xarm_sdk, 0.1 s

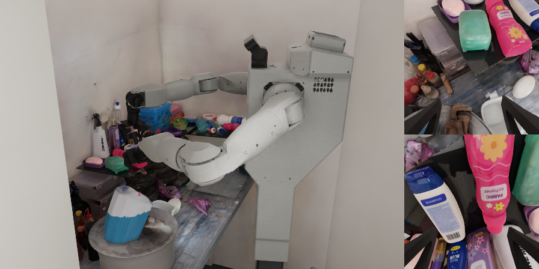R 697 -179 398, 12 -6 -99, 68 73 4, 84. L 617 89 392, 51 -55 -66, -73 -69 0, 71. Base. Camera 157 1581 1077, 10 -93 -34, -99 -11 0
right.set_servo_cartesian([697.1, -179.3, 398.1, 177.8, 7.1, 136.6])
right.set_gripper_position(797)
left.set_servo_cartesian([617.2, 89.1, 392.1, 179.9, -48.7, -46.6])
left.set_gripper_position(669)
base.move(0.0, 0.0, 0.0)

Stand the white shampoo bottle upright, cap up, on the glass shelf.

right.set_servo_cartesian([690.4, -208.0, 402.2, 178.7, 7.2, 142.2])
right.set_gripper_position(755)
left.set_servo_cartesian([617.5, 89.2, 392.3, 179.9, -48.7, -46.6])
left.set_gripper_position(679)
